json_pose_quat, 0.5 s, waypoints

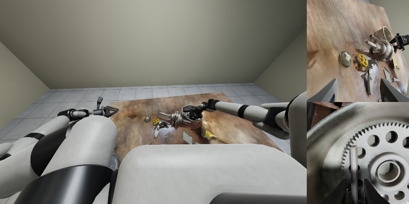R 493 -261 39, 3 23 -97, 100 -10 0, 18. L 464 321 181, 47 -82 -33, -34 -51 79, 44. Base. Camera 62 60 679, 70 0 -72, -1 -100 0
{"right": {"position": [0.493, -0.261, 0.039], "rotation": [0.077, -0.736, -0.667, -0.087], "gripper": 0.018}, "left": {"position": [0.464, 0.321, 0.181], "rotation": [0.495, 0.814, -0.027, 0.303], "gripper": 0.044}, "base": [0.000, 0.000, 0.000]}

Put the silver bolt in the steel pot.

{"right": {"position": [0.490, -0.241, 0.131], "rotation": [0.070, -0.700, -0.704, -0.091], "gripper": 0.027}, "left": {"gripper": 0.046}}
